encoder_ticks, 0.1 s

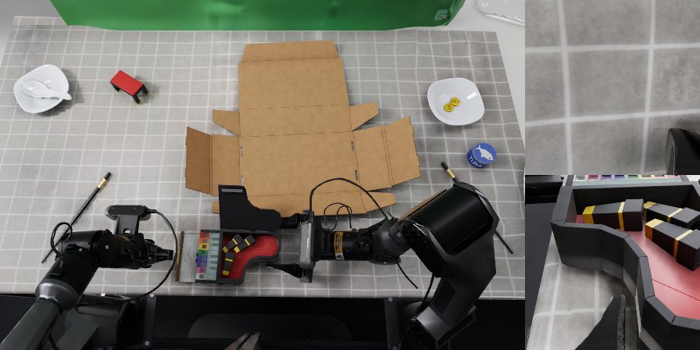R joints 33 111 -16 -52 -68 -1, 141 -8 33, 5 92 -39, 100 -6 -1, 75. L joints -8 56 -16 -14 48 5, 118 247 28, 10 -18 -98, -5 -98 18, 0. Camera 2 2 856, 34 2 -94, 2 -100 -2
2429,3306,1871,1456,1275,2035,75,1955,2687,1863,1888,2591,2102,0

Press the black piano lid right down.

2332,3236,1903,1335,1320,2076,76,1955,2687,1863,1888,2591,2102,0
